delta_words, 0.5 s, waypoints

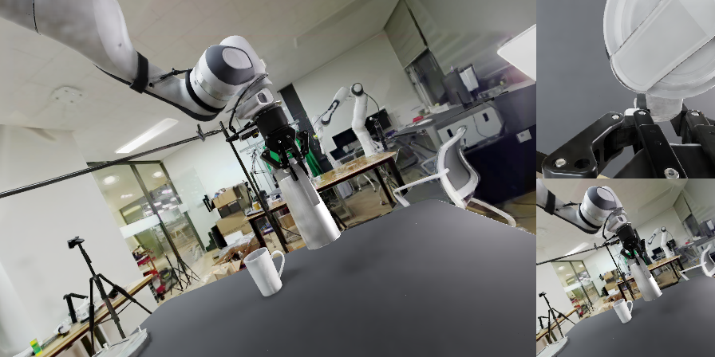R 74 23 530, 3 100 6, 97 -4 22, 26. Camera 328, 0 0 100, 90 44 0

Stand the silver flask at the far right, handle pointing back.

R right 67 down 68 near 27 tipaway 3 cw 32 tipright 1 close 26
